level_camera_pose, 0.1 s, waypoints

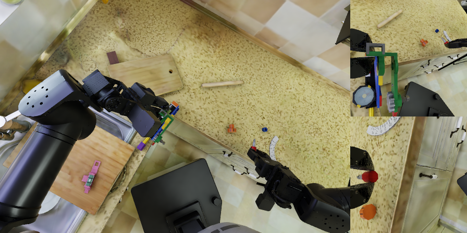R 455 738 5, 13 86 49, -97 1 24, 22. L 51 586 137, 62 79 1, -55 45 -70, 6. Camera 799, 14 97 19, 99 -14 0
R614684251513586549403501524022 L513646284562579501445545430006

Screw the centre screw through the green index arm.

R613682252514587548404501527000 L512646284562579501445545430000
